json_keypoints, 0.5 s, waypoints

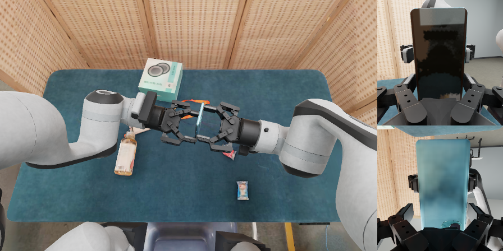R 397 -37 318, 14 99 1, -99 14 0, 85. L 395 -22 281, -13 -99 -2, -99 13 -1, 72. Camera 166 -19 859, 37 3 -93, 10 -99 1
{"right": {"points": [380.7, -156.1, 317.4, 449.3, -44.5, 318.1, 345.5, -30.0, 318.3]}, "left": {"points": [410.4, 96.6, 284.3, 349.2, -16.3, 281.2, 440.3, -28.4, 281.7]}}

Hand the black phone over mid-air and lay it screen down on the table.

{"right": {"points": [378.1, -152.4, 317.7, 447.3, -41.2, 317.3, 343.5, -26.1, 317.1]}, "left": {"points": [411.4, 96.7, 284.4, 357.1, -17.1, 281.0, 433.8, -27.4, 281.7]}}
